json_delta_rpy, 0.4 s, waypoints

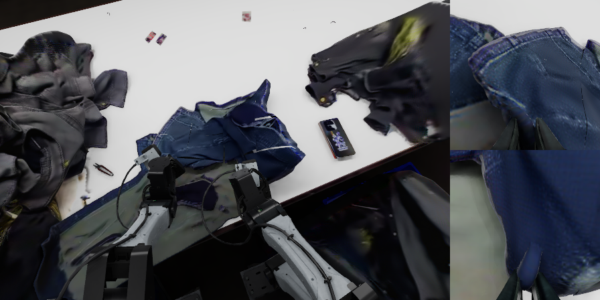R 264 -192 75, 54 -28 -80, -20 -96 20, 10. L 446 39 78, 83 -15 -54, 11 -91 41, 14. Camera 77 -30 826, 40 -15 -90, -35 -94 0

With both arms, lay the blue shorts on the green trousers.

{"right": {"position": {"x": -2.7, "y": 4.4, "z": -14.3}, "rotation": {"roll": 1.6, "pitch": -2.2, "yaw": -2.9}, "grip": 0.00}, "left": {"position": {"x": -6.2, "y": 5.5, "z": -21.7}, "rotation": {"roll": -0.9, "pitch": -0.8, "yaw": 0.5}, "grip": 0.00}}
